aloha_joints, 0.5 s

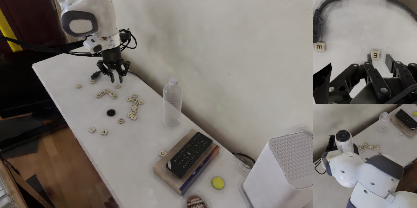R joints 32 49 -25 -116 49 155 114, 557 23 39, 0 0 -100, 59 -81 0, 34. Camera 177 -588 575, 51 50 -70, 69 -73 -3
[0.557, 0.852, -0.441, -2.019, 0.847, 2.700, 1.988, 0.38]

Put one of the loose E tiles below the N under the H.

[0.571, 0.857, -0.451, -2.018, 0.855, 2.695, 1.997, 0.38]
